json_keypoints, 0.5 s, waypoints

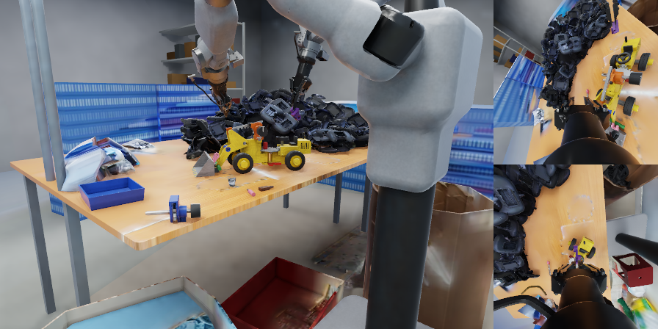R 471 -173 226, 15 22 -96, -97 20 -11, 6. L 639 32 213, 48 -58 -65, -79 4 -61, 29. Camera -249 853 295, 67 -71 -23, -73 -68 0
{"right": {"points": [453.0, -199.4, 341.2, 484.1, -175.8, 227.0, 458.3, -170.5, 224.1]}, "left": {"points": [580.9, 102.4, 291.4, 619.5, 33.3, 198.0, 657.8, 31.5, 227.9]}}

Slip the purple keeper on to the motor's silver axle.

{"right": {"points": [528.5, -168.5, 334.4, 572.0, -116.4, 234.9, 553.8, -108.2, 233.3]}, "left": {"points": [667.6, 55.2, 260.0, 674.3, -1.8, 151.8, 713.3, -20.6, 175.3]}}
